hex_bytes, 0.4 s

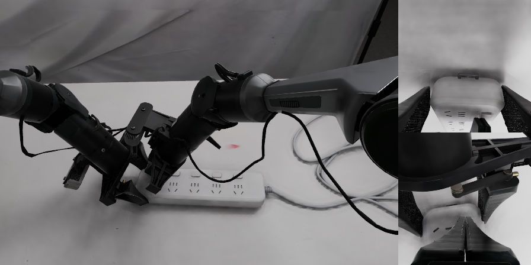R -103 419 344, -56 82 12, 22 1 97, 0. L -122 444 331, 52 85 -3, 3 2 100, 73. Camera 465, -2 68 73, 100 2 0

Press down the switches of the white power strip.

7877D786F7FE8017FAFFF8008008008048087F9AD4
